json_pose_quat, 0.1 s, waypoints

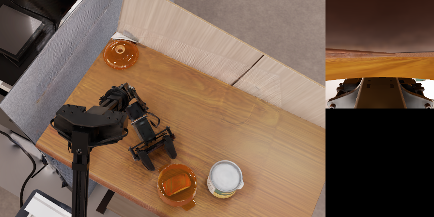R 271 -4 25, -45 -81 -38, 87 -49 1, 42. Camera 30 -145 870, 37 21 -90, 49 -87 0
{"arm": {"position": [0.271, -0.004, 0.025], "rotation": [0.284, 0.718, 0.418, -0.479], "gripper": 0.042}}

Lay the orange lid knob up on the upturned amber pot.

{"arm": {"position": [0.293, 0.025, 0.050], "rotation": [0.262, 0.750, 0.421, -0.438]}}
